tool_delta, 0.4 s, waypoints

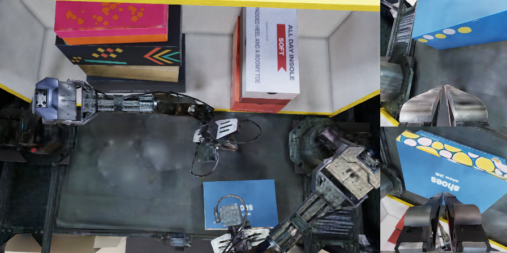R 150 832 -99, 20 88 43, -92 32 -22, 0. L 138 874 115, 61 65 -45, -77 63 -13, 0. Camera 989, 0 98 20, 100 0 0

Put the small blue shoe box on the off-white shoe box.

R560522521495484518500 L516518533499512507500
